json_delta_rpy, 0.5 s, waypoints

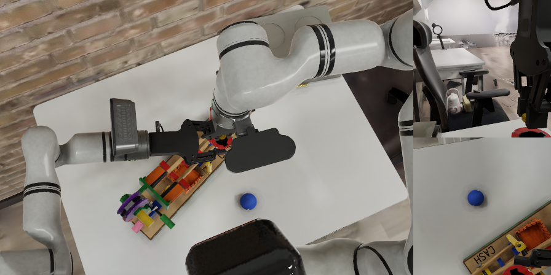R 300 -83 271, 5 2 -100, 13 99 3, 17. L 302 -73 226, -27 -93 -24, -96 28 -2, 39. Camera 116 27 990, 25 -11 -96, -39 -92 0

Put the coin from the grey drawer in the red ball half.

{"right": {"position": {"x": -0.8, "y": 0.6, "z": -15.8}, "rotation": {"roll": 0.1, "pitch": 0.0, "yaw": 0.0}, "grip": 0.00}, "left": {"position": {"x": 0.1, "y": 0.0, "z": 0.1}, "grip": 0.00}}
